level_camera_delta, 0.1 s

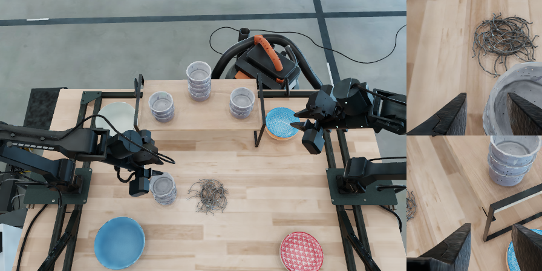R 244 733 403, -66 67 32, 43 -1 90, 27. L -145 852 310, 65 76 3, 5 0 -100, 27. Camera 1022, -2 90 44, 100 2 0

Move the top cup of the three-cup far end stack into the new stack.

R500500500500500500501 L492476543500485500501
